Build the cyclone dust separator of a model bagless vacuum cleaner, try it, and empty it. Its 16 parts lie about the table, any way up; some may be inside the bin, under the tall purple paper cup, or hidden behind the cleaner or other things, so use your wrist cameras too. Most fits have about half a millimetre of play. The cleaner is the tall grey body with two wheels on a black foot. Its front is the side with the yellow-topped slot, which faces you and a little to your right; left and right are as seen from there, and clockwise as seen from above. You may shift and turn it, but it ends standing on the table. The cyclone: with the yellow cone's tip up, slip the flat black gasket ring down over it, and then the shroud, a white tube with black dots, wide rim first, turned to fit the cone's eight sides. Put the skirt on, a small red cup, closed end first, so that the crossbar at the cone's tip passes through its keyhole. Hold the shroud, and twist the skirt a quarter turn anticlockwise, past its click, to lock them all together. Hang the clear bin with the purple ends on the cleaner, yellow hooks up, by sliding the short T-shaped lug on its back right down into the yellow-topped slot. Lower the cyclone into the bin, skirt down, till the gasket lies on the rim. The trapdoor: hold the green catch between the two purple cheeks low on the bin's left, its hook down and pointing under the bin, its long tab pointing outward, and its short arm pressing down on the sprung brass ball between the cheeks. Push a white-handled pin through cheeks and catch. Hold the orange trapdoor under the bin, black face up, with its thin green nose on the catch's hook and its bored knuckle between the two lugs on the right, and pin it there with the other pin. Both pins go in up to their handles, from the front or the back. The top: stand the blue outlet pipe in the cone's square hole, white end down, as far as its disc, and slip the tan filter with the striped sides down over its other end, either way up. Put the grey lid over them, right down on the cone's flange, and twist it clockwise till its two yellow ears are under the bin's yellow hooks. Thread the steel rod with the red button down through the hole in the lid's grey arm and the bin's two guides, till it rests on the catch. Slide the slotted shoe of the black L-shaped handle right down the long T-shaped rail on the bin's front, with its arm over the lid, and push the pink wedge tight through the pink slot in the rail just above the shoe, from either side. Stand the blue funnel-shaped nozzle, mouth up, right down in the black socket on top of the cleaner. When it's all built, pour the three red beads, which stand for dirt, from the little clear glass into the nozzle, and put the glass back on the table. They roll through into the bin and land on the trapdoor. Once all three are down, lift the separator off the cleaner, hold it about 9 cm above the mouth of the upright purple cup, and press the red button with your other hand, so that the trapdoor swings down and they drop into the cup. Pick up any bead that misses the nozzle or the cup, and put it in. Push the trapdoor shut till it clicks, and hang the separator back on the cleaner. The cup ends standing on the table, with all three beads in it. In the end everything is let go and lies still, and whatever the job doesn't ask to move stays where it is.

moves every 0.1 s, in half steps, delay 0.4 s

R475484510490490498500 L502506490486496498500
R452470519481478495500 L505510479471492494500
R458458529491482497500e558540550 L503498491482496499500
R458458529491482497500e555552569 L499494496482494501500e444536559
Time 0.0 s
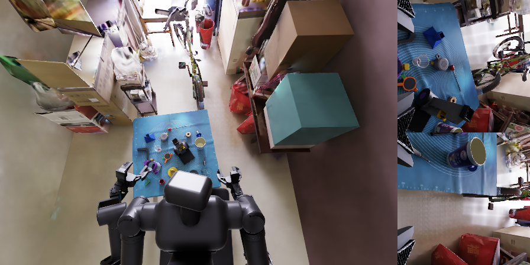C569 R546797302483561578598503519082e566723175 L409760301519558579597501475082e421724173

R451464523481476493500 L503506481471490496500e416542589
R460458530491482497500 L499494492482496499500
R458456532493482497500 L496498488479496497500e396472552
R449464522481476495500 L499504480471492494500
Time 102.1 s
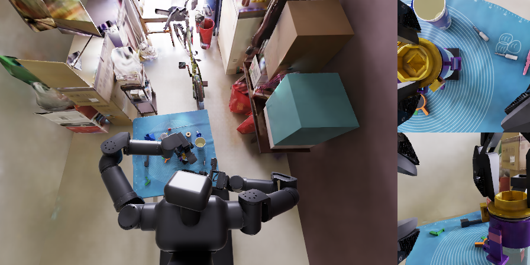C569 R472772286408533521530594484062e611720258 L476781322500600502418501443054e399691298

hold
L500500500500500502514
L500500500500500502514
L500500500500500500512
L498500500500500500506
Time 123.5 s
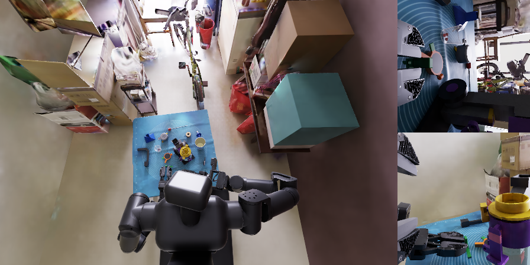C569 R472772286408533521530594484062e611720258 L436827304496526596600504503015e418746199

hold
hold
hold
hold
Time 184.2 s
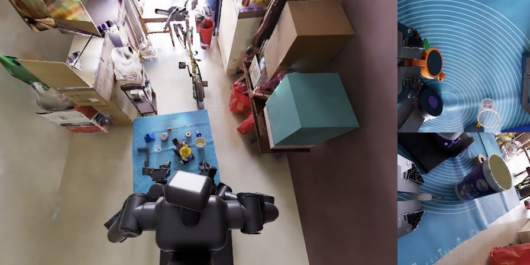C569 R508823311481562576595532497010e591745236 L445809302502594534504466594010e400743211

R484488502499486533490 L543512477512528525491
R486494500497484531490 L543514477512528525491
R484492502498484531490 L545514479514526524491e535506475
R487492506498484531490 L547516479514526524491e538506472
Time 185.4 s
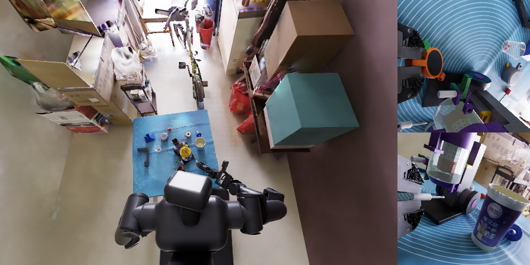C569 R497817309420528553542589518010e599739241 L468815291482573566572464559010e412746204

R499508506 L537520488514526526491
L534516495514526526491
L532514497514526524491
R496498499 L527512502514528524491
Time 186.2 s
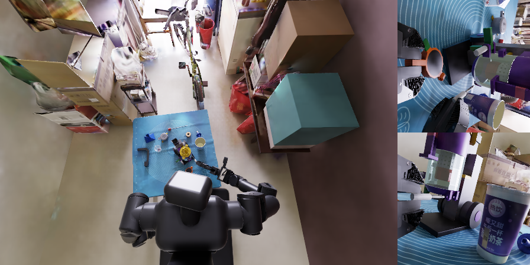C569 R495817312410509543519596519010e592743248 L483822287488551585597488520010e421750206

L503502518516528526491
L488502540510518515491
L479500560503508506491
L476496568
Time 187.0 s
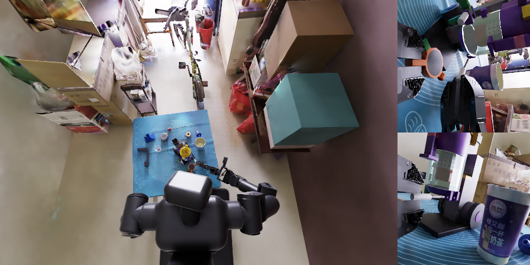C569 R494817312410509543519596519010e592743248 L484825296503536593598516490010e416751215

L490498528
L491498522
L491498522
L491498524
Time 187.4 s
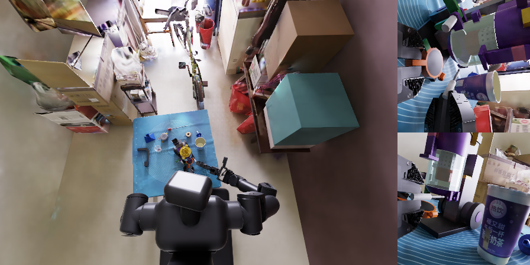C569 R494817312410509543519596519010e592743248 L479824307503536593598516490010e415752217

L493496519
L494498515
L494498513
L496498513
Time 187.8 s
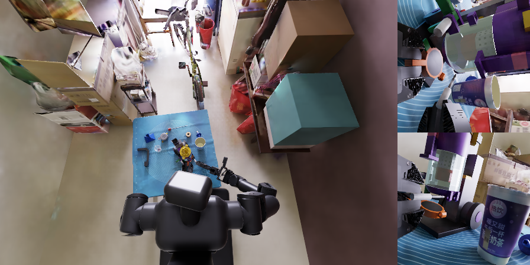C569 R494817312410509543519596519010e592743248 L478824311503536593598516491010e414752219

L496498513
L496498513
L496498511
L497498507
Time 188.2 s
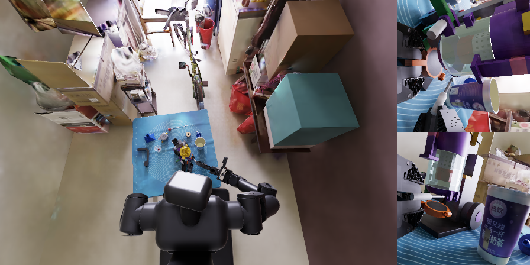C569 R494817312410509543519596519010e592743248 L477824314503536593598516491010e414752221

hold
hold
hold
L500494502
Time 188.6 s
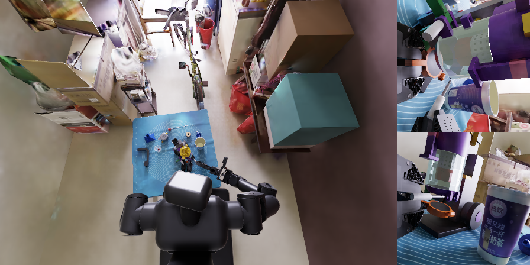C569 R494817312410509543519596519010e592743248 L476824316503535593598516491010e413752221

L500488500
L500484500
L500484498
L499484496
L497486496500500502491
L495492495
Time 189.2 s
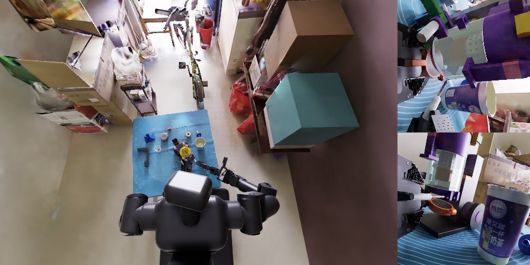C569 R494817312410509543519596519010e592743248 L476822316503535594598516490010e412751221

L493498493
L493500491
L493500491
L495498495
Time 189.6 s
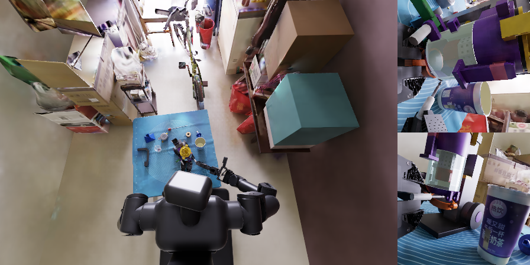C569 R494817312410509543519596519010e592743248 L476819316503535594598516490010e410751221

hold
hold
hold
L500498500502500498490
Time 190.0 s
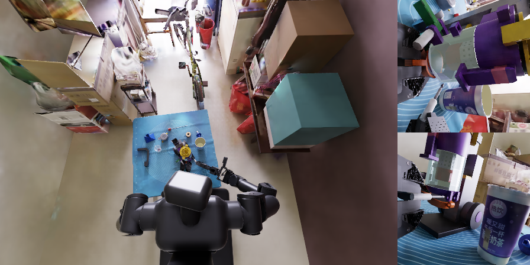C569 R494817312410509543519596519010e592743248 L475819315503535593598517490010e409750220

L500498500503500493491
L500500498505500493491
L500502498505500493491
L502502500505500493491
L504500499505500493490
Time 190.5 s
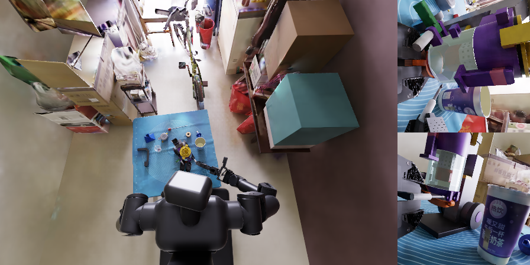C569 R494817312410509543519596519010e592743248 L474819315504534594598515491010e409750220

L504500499505500493491
L502500500505500491491
L502500500503500491491
L502500500503500493491
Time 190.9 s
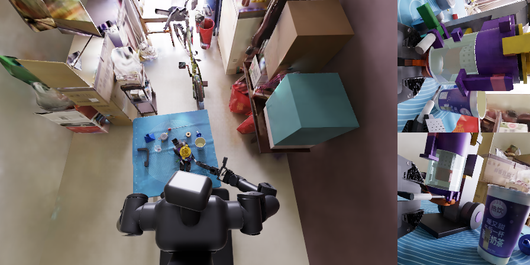C569 R494817312410509543519596519010e592743248 L474819315505530595599511491010e410750220

L502500500505500493491
L502500502505502493491
hold
hold
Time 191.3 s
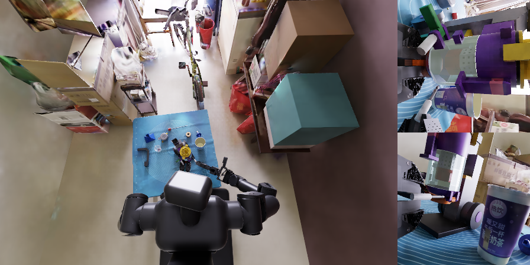C569 R494817312410509543519596519010e592743248 L474819315507527596599505492010e412751220

hold
hold
hold
hold
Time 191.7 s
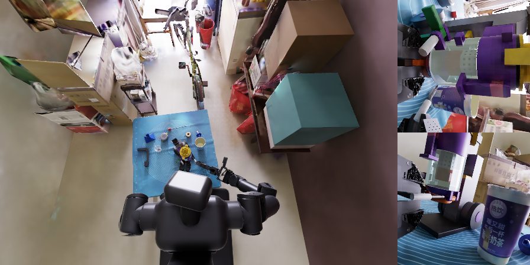C569 R494817312410509543519596519010e592743248 L474819315508525597600503491010e413751220

hold
R500500502498500500490
R501500506494498499490
R496500513
R494498517
R494500513
R498502510
R498500512
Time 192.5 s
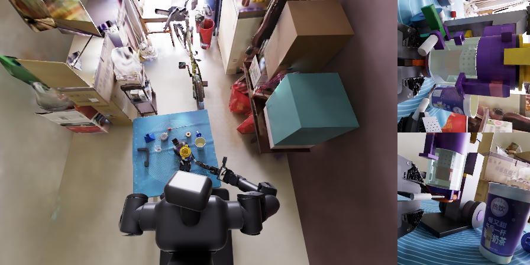C569 R494817312410510542519597517010e592743248 L475818315508524597600502491010e413751220

R496498511
R495500509
R495500507
R495500507
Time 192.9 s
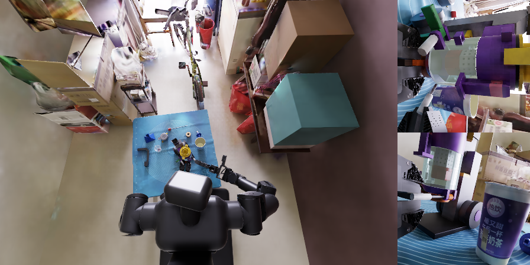C569 R493817314410511542519597517010e591743250 L475818315508524597600502491010e413751220

R497500505
hold
hold
hold
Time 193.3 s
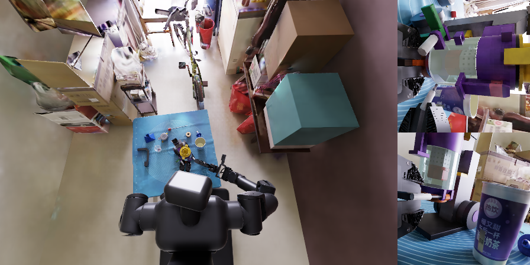C569 R492817316410511542519597517010e590743251 L474819315508525597600502491010e413751220

R497500505
R495498509
R494498511
R494500511
R494500511
R494500511
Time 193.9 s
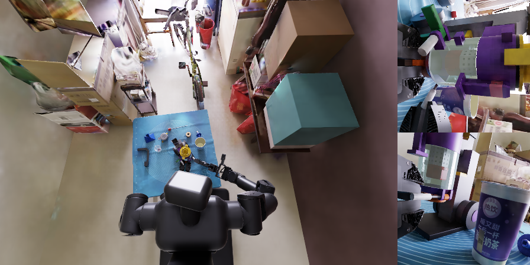C569 R491817317410511542519597517010e590744251 L474819315508525597600502491010e413751220

R493500509
R494500511
R495500509
R495500509
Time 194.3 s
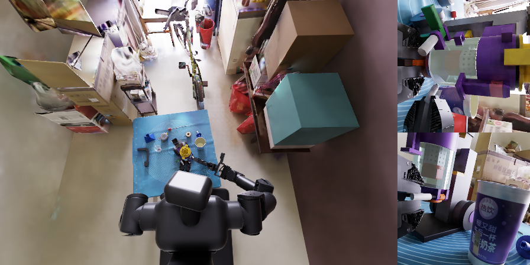C569 R490816319410511542519597517010e588744252 L474819315508524597600502491010e413751220

R499500504
hold
hold
hold
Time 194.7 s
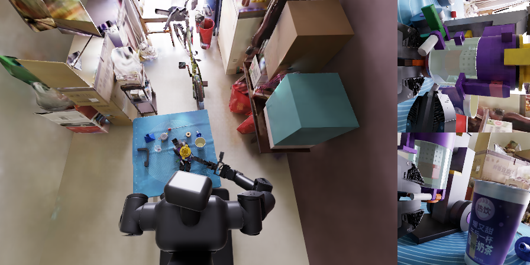C569 R488816321410511542519597517010e587745254 L474819315508524597600502491010e413751220

R498500502500500498514 L502500498500500500514
R498500502500500498514 L502500500500500500514
R500498502500500500511 L500500500500498500512
R504500499500500500505 L498502500500498500506
L496502501
L494502499
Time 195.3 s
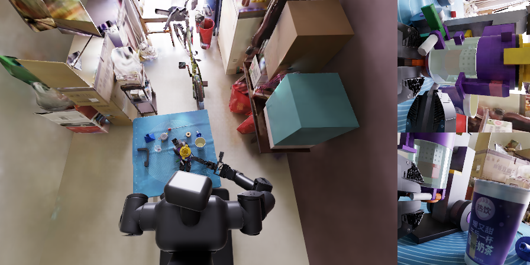C569 R488816321410511542520597517015e587745254 L475818315508524597600502491014e413751220

L494502501
L494502501
L494502501
L494502501
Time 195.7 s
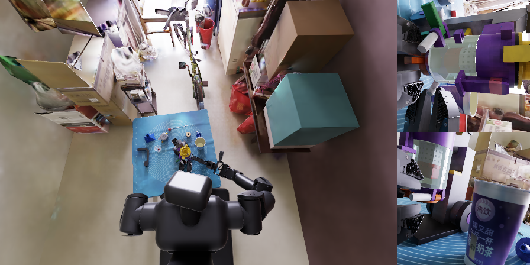C569 R488816321410511542520597517022e587745254 L475818315508524597600502491022e413752220

L494502501
L496500501
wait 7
R513498494 L498498484
R528496488 L497494468
R546496481 L499490452
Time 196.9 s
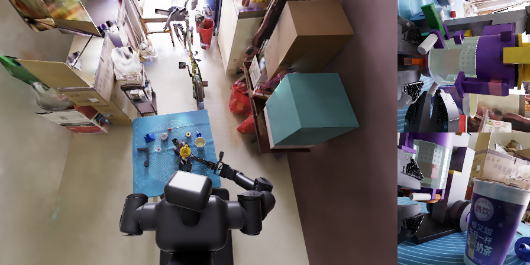C569 R488816321410511542520597517022e588744254 L475818315508524597600502491022e413751220

R549494477 L500486443
R552488484499500496500 L501492464
R551480492497498492500 L504496485
R557472504497498490500 L504496499
R560470507496498488500
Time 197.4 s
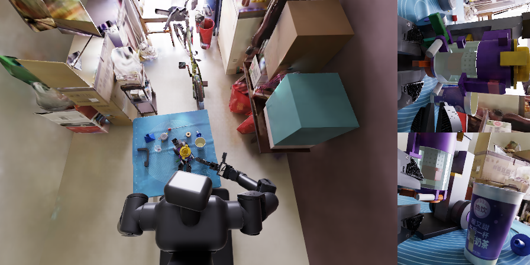C569 R495815318410511542520597517022e592742252 L473817308507524597600502492022e411750217

R544478508499498490500
R541478518499498490500
R547476529496498486500
R559474542498498484500
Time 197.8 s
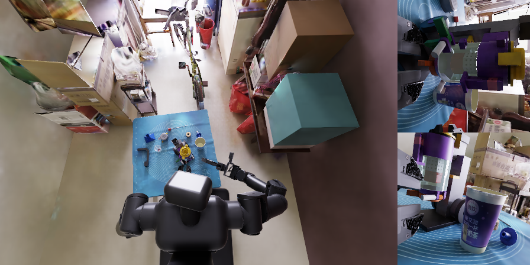C569 R507812317410518541525596515022e602734250 L473816305507525597600502492023e410749215

R532480528499498492500
R523488535499498490500
R525492549496496484500
R537486571497498480500
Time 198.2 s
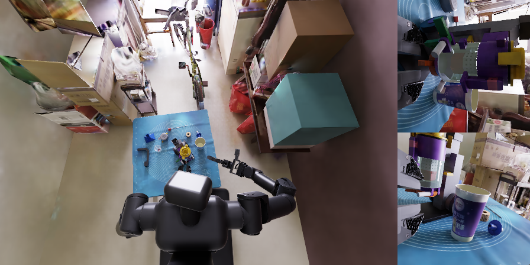C569 R518808321412527539534593512022e609726251 L474816305508524597600502492023e410749215

R523490549498500488500
R513496547499500490500
R511506557496498484500
R512498579495498482500
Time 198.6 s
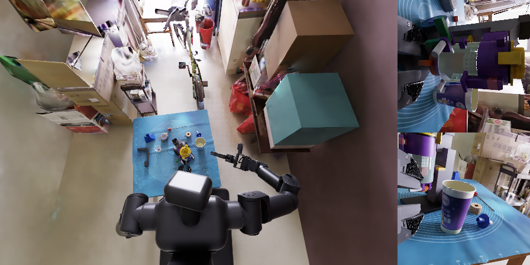C569 R524805329414536537542590510022e611722255 L474816305508524597600502492023e410749215

R508496555498500488500
R500504553498500488500
R490518558496498484500
R485512575497496482500
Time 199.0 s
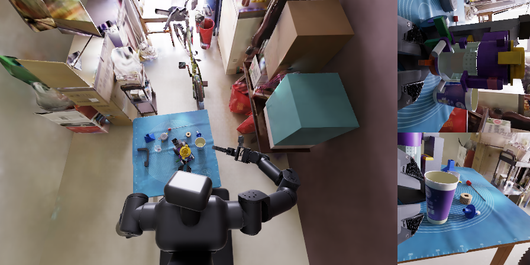C569 R527806339418545534551586508022e610721261 L474816305508524597600502492023e410749215

R495508547498498488500
R483516537496500488500
R469536537494498485500
R452530546496496484500
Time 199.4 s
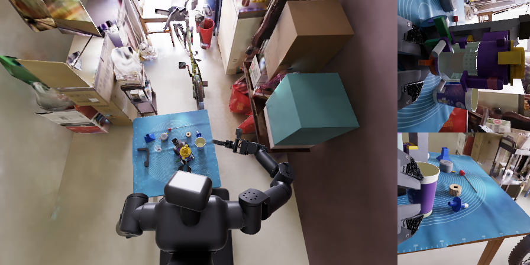C569 R526807351422554532559580507022e604722269 L474816305508524597600502492023e410749215

R478518532499500490500
R481518519499500492500
R476528514497500490500
R461522512497498492500
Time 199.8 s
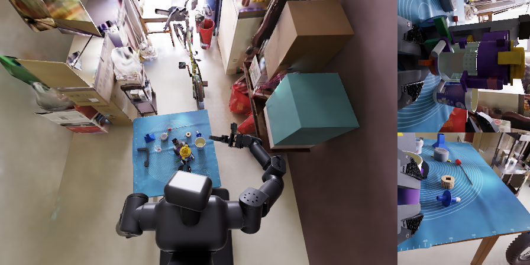C569 R520812359427562530566575505022e595724278 L474816305508524597600502492023e410749215

R477520509499498494500
R485518508499500494500
R487514506
R484510504499500496500
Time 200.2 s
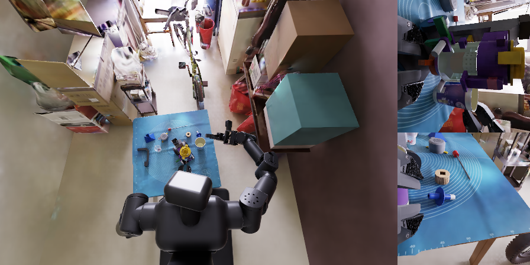C569 R515816363431567528570571504022e588726284 L474816305508524597600502491023e410749215

R490510503
R490508503
R493506505
R492506503499498496500
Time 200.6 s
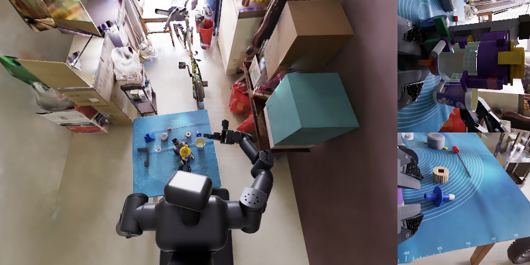C569 R511819364433569528572569504022e583727286 L474816305508524597600502491023e410749215

R492506503
R492506503
R498504502
hold
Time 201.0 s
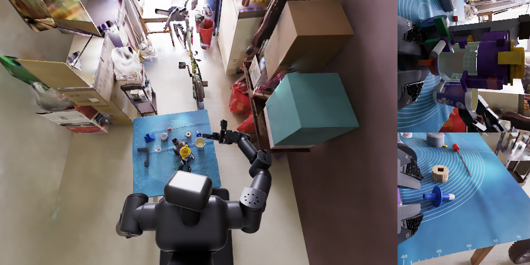C569 R509821365434570527573568504022e581728287 L474816305508524597600502491023e410749215

hold
hold
hold
hold
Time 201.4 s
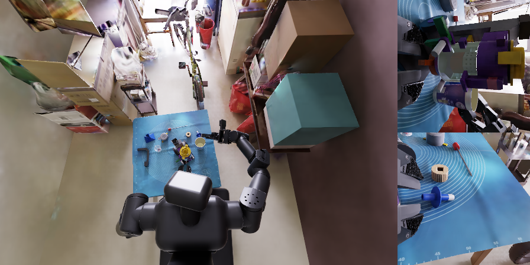C569 R508821365434570527574567504022e578728288 L474816305508524597600502491023e410749215

hold
R488512504
R479522507
R485516506
R493514507498502498500
R491516509
R485516506
R495512505
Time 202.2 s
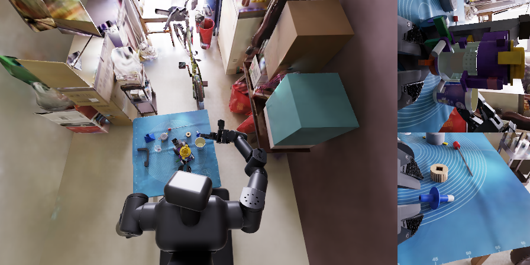C569 R505824366434571526574567505022e575728290 L474816305508524597600502491023e410749215

R499510506
R495510507
R493508505
R495508505
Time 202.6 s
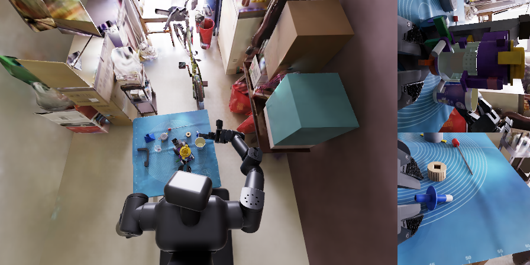C569 R503827367435571526574567504022e569729292 L474816305508524597600502491023e410749215

R495510507
R495506505
R501502504
R505500503
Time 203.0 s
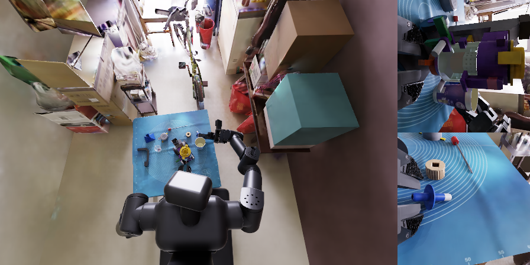C569 R501828368435571526574567503022e565729293 L474816305508524597600502491023e410749215

R502500502500500500477
R502500502500500500477
R502500502500500498484
R500500500500500498487
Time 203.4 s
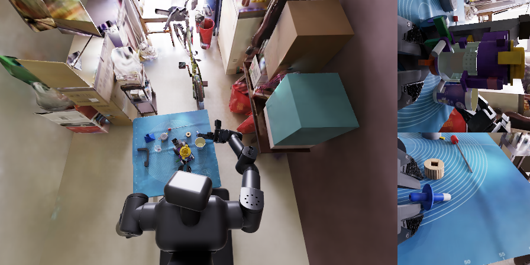C569 R500829368435571526574567503022e563729293 L474816305508524597600502491023e410749215

R500500500500500500487
R500500500500500500487
hold
hold
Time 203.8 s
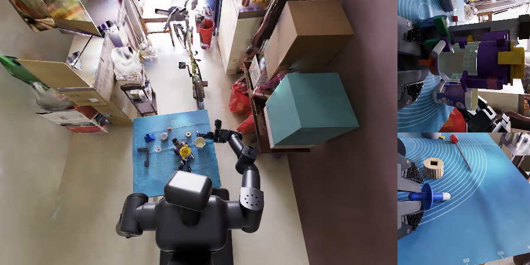C569 R501829368435572526575566503013e562729294 L474816305508524597600502491023e410749215

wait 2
R500484500
R500470500
R498462500
R495462497
R507460495502494502490
